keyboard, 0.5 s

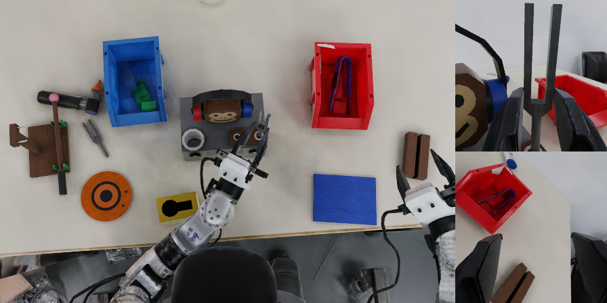R 325 740 176, -18 26 95, 73 -61 31, 56. L 58 771 248, 46 -20 87, 88 -2 -47, 23. Camera 922, 0 97 26, 100 0 0

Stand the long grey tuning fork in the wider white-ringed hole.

R> x1 L> f5 s1 i1 x13
